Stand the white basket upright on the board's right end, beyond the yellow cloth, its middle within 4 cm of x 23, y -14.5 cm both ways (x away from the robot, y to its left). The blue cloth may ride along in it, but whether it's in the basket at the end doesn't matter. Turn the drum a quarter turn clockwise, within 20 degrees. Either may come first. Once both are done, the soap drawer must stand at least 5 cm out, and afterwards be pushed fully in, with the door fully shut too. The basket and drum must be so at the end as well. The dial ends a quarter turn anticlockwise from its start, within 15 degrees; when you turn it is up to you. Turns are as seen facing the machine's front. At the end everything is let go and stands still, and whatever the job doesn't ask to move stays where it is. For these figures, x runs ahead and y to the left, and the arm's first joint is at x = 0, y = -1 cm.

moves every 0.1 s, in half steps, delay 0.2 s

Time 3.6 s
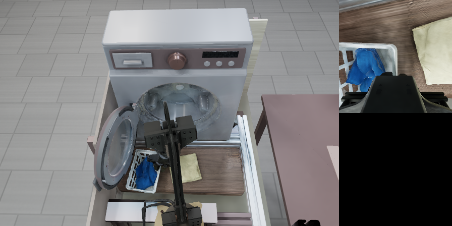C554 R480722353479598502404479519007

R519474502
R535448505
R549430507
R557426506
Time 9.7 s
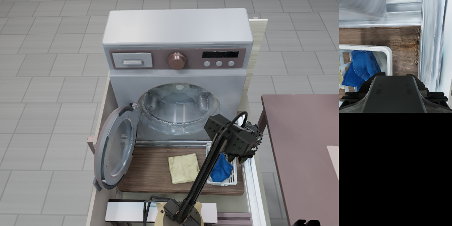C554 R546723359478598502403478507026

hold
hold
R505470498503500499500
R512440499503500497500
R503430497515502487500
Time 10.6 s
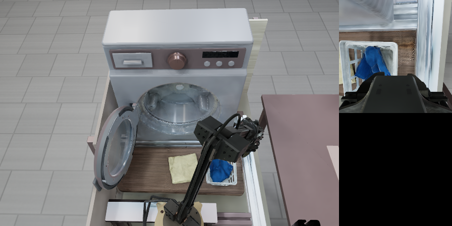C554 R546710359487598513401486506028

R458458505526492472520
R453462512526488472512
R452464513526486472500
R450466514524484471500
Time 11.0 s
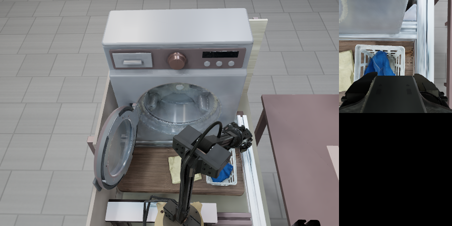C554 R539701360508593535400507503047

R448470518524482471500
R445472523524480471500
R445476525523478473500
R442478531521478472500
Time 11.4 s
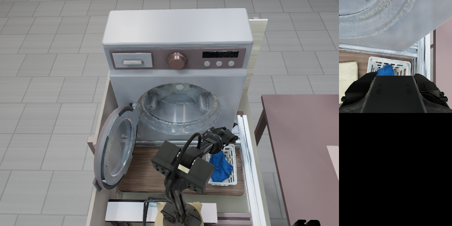C554 R531695364522583552404528496048

R441480533520478472500
R440484541518478471500
R444486547518480471500
R448494556515486467500
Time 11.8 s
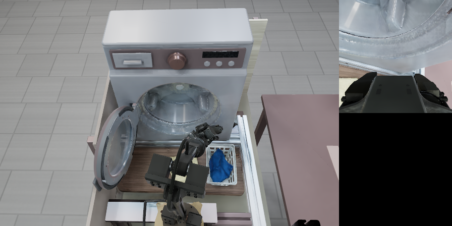C554 R522690371529569566412546490048

R455502561512490464500
R469504539505492478500
R481506542505500480500
R495504555509508471500
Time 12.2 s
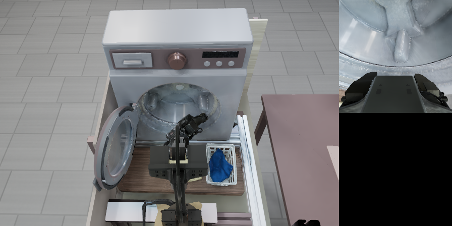C554 R513689382537554576426567489048

R490510542505502480500
R496512533503504484500
R508508535506510483500
R508514535503510484500
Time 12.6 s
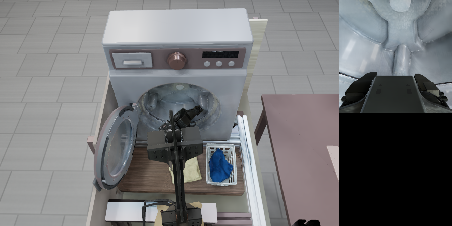C554 R513689389547544577436576495048

R503510521501504489500
R504508515
R509508513
R512508512499502497500
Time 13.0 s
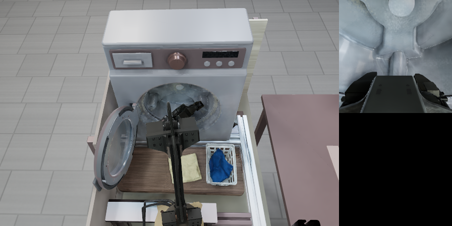C554 R515690395554538575442581501048

R510508511
R513508510
R513510510
R513508510499502497500
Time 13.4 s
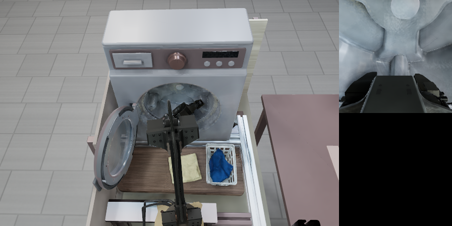C554 R516692397555537575443582501048

R508506506
R506504501501500498494
R503502499501500498494
R505502498498500499488
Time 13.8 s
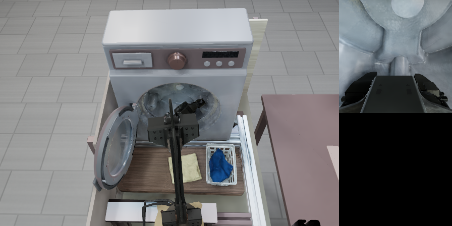C554 R517693399555537575443582501047

R503504497498500499488
R503504497498500499488
R503502499498500499488
R500502500500500500488
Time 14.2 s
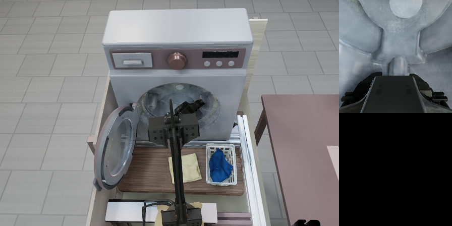C554 R517692399555536575444583502030

R500502500500500500488
R500502500498500499494
R503504499500502500488
R503502499500500500494
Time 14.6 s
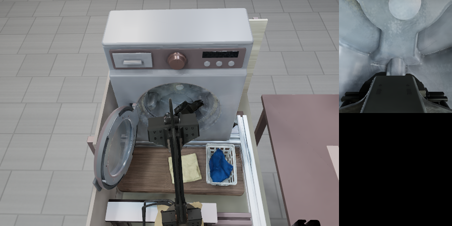C554 R517692399555535575444583502023

R503504499498500499494
R503502499500502500494
R503502499500502500504
R504502500
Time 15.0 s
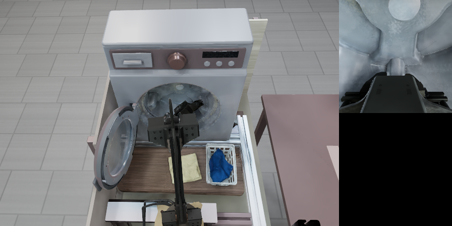C554 R517692399555535576444583503022

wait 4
R494512499500500515500
R485522500501500531500
R478528501501500542500
R478526499499500541500
R476524500500498539500
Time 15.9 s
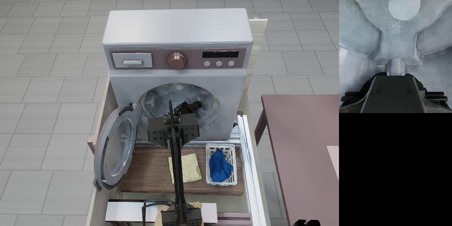C554 R515694399551541576434575504022

R476522500500498539500
R473522501500498539500
R473518501500498539500
R474518499499500537500
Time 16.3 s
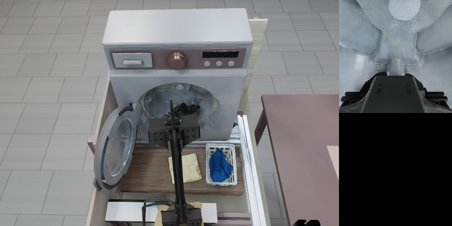C554 R509698399535553577414550505022

R471518500499500537500
R470516499498498539500
R470516499498498539500
R469514501499498537500
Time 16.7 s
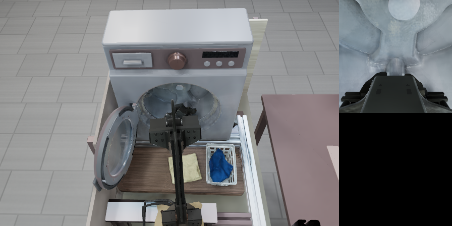C554 R503701400519560578403524505022

R465512499498498539500
R463510499497498536500
R465508499497498536500
R462506500498498539500
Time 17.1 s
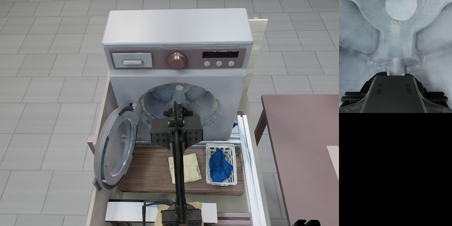C554 R498701400504562579400500505021

R461504500499498537500
R459502499499498537500
R459500499498498539500
R472502498498498523500
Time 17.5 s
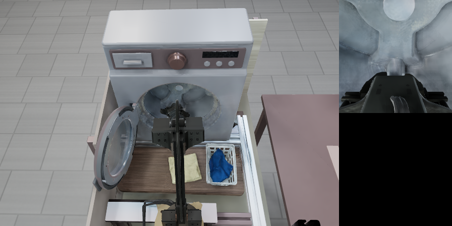C554 R493700400488561579403475505021

R474502499499498522500
R470500499499498526500
R468498498499498526500
R475502497498498514500
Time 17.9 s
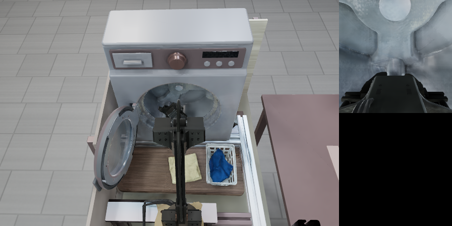C554 R490699400478557579410458506021

R468496498498496523500
R459492499499496535500
R466494498500496524523
R477502498499496508523
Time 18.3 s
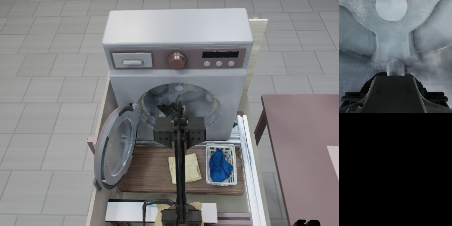C554 R487698401471553580417444507021

R479502497499494502515
R481492498
R483490499
R482490501
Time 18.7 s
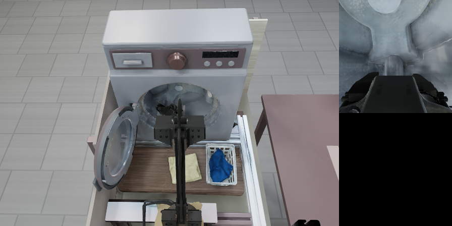C554 R486699400467552579422439508043

R485492500
R489492499
R489496499
R492498499
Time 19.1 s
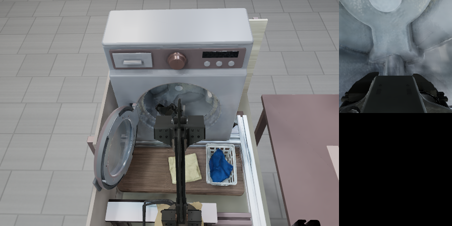C554 R485699400467552578422438508043

R496500500
hold
hold
R514482478
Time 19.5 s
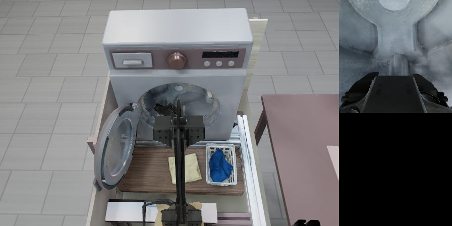C554 R484699400465552578422438506043

R526464457502502496500
R535452443508508486500
R539454439513514477500
R537448442517516473509
R535442448520514472509
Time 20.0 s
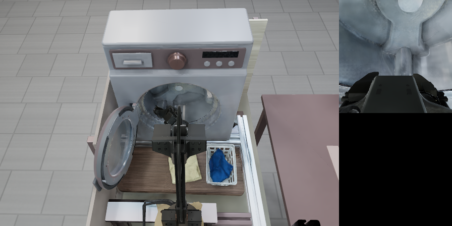C554 R485692392467550580418443502043

R528432453525512474505
R526428457525514474500
R521420463527512475500
R517418468528510478500
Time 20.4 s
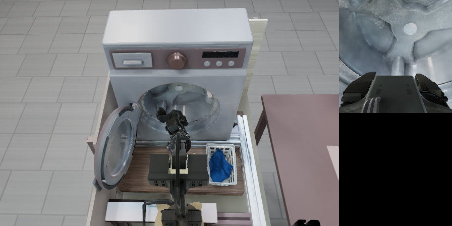C554 R492678382485540591408462502051

R516412470531510479500
R514408474531510481500
R514400478529510480500
R515392482530510483500
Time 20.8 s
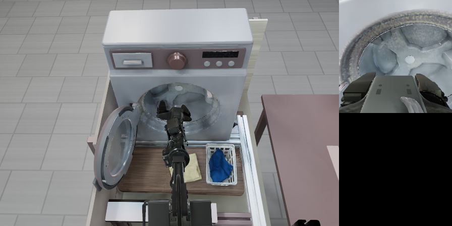C554 R494660376495520598403477500051

R513382491530510483500
R511382494524510482500
R509400513513508482500
R509418528504504482500
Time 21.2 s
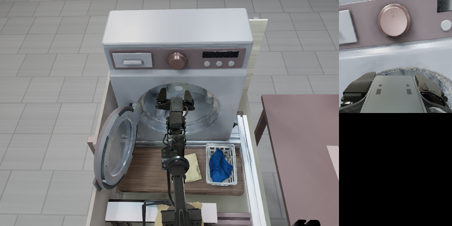C554 R496639374503503600400491504051

R506454529501502489500
R508488526
R509502519
R510500518
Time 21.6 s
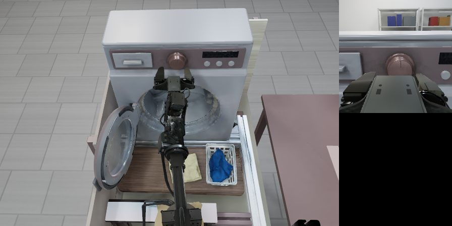C554 R496627379503499600400500503051

R510500518
R510502518
R510502518
R510504516496504498479
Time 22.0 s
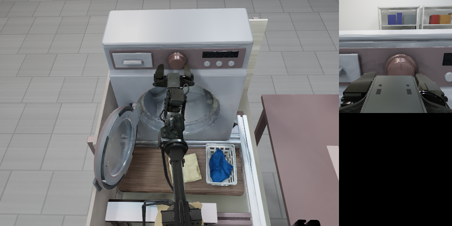C554 R496627380502499600400499502051

R509508513496504498479
R509514515494504499487
R502514514494500499500
R502514514
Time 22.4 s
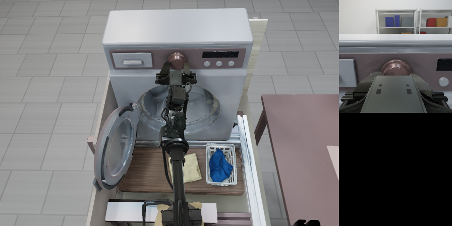C554 R497625380505498600400500505033

R502514514
R502514514494502499500
R504514515495502502500
R502516514495502502500
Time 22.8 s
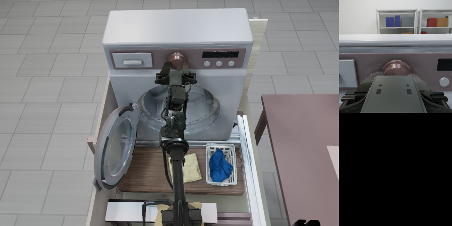C554 R497625380504498600400500505031

R504516515493502501500
R504516515494500499500
R502516514
R504516515494502499500
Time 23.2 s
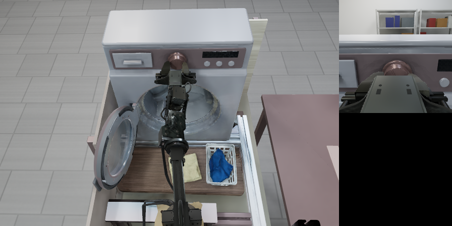C554 R497625380504497600400499504030

R504516515494502499500
R504516515493502501500
R504516515493502501500
R504518515494502499500
